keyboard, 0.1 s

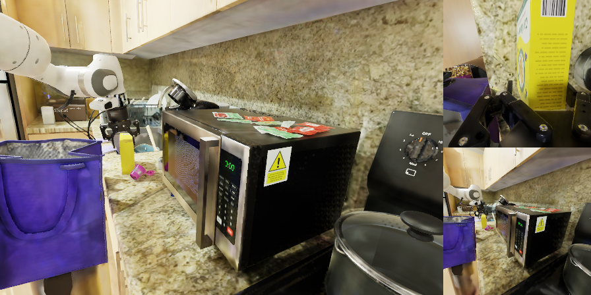R -383 276 898, 6 98 19, 92 -13 37, 73. Camera 391, 2 28 96, 100 -7 0

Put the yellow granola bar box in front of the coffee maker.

> a1 r12 s2 x1
